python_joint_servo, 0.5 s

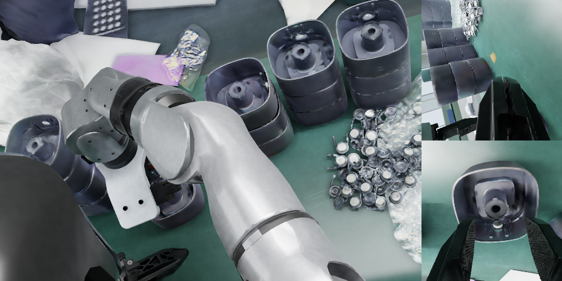R joints -105 4 107 62 11 -49 63, 266 76 65, -2 0 -100, -17 98 1, 42. L joints 16 59 -15 -38 56 -25 -14, 157 48 67, 42 -78 -47, -22 41 -89, 0. Camera -48 -193 702, 47 25 -84, -9 -94 -33
right.servo_j([-1.841, 0.072, 1.875, 1.086, 0.193, -0.863, 1.103])
right.gripper.move(0.042)
left.servo_j([0.282, 1.022, -0.267, -0.655, 0.983, -0.442, -0.245])
left.gripper.move(0.000)

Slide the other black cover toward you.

right.servo_j([-1.752, 0.166, 1.927, 1.243, 0.119, -0.905, 1.032])
